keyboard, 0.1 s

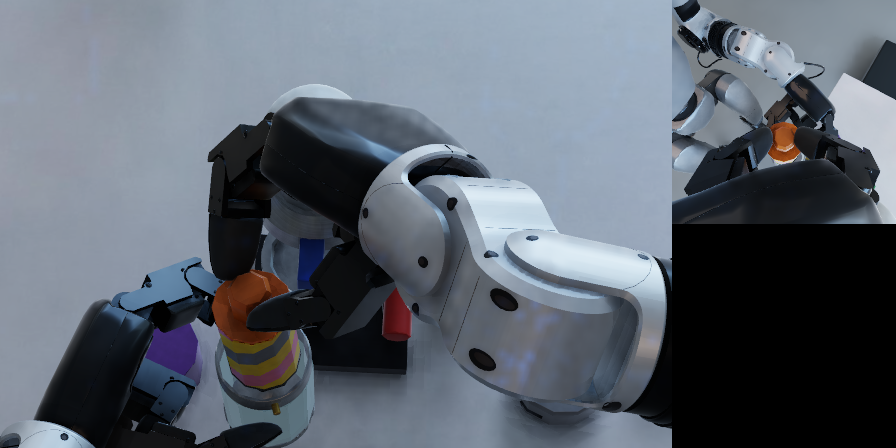R -36 587 270, -51 80 -32, -51 2 86, 19, tips -13 63 126, -14 91 123, -50 35 57. L -40 713 276, 97 25 7, -6 -1 100, 52, tips 9 49 127, 11 110 135, 44 38 56. Camera 863, 0 89 46, 100 0 0

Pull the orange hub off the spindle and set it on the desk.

R> r1 x19 L> a7 f2 w1 q1 x44
